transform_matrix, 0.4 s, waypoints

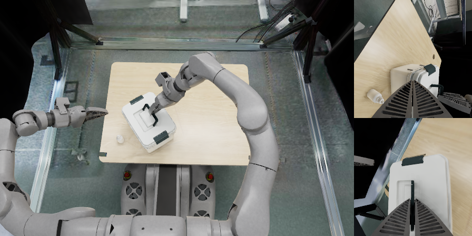R 505 78 202, -11 51 -86, 50 -72 -49, 7. L 503 296 193, 40 -69 -60, 34 -50 80, 0. Camera 28 -40 1308, 38 0 -93, 2 -100 1
right matrix: 0.859 0.499 -0.113 0.505 0.482 -0.715 0.506 0.078 0.172 -0.489 -0.855 0.202; gripper: 0.007
left matrix: 0.849 0.343 0.401 0.503 0.526 -0.497 -0.690 0.296 -0.037 0.797 -0.603 0.193; gripper: 0.000

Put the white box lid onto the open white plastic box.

right matrix: 0.866 0.487 -0.116 0.505 0.472 -0.718 0.512 0.078 0.166 -0.498 -0.851 0.190; gripper: 0.000
left matrix: 0.850 0.343 0.400 0.503 0.526 -0.498 -0.690 0.296 -0.037 0.797 -0.603 0.193
